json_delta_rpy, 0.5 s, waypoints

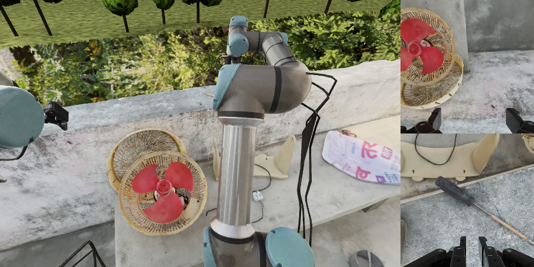R 789 -371 452, 13 1 -99, 20 98 3, 20. L 374 307 600, 44 0 -90, -1 100 0, 88. Camera -121 -1 937, 74 -17 -65, -23 -97 0

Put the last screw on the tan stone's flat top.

{"right": {"position": {"x": -52.7, "y": 163.6, "z": -30.7}, "rotation": {"roll": -0.6, "pitch": 7.7, "yaw": 5.5}}}
